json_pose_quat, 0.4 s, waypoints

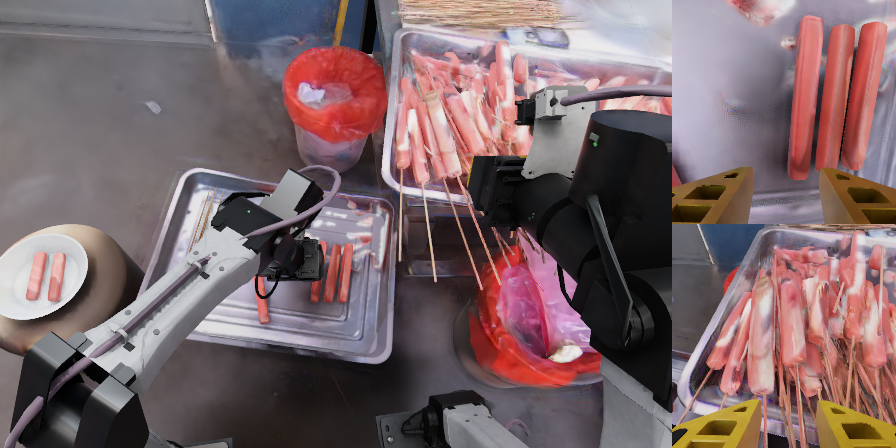R 247 -238 636, 86 -5 -52, -6 -100 0, 27. L 279 -17 326, 16 -27 -95, -18 -95 24, 32. Camera -3 4 996, 47 -12 -87, -14 -99 6
{"right": {"position": [0.247, -0.238, 0.636], "rotation": [0.014, 0.870, -0.028, 0.492], "gripper": 0.027}, "left": {"position": [0.279, -0.017, 0.326], "rotation": [0.128, 0.985, -0.078, 0.089], "gripper": 0.032}}

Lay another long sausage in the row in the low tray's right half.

{"right": {"rotation": [0.015, 0.870, -0.028, 0.492], "gripper": 0.028}, "left": {"position": [0.250, 0.059, 0.330], "rotation": [-0.004, 0.995, 0.034, 0.094]}}
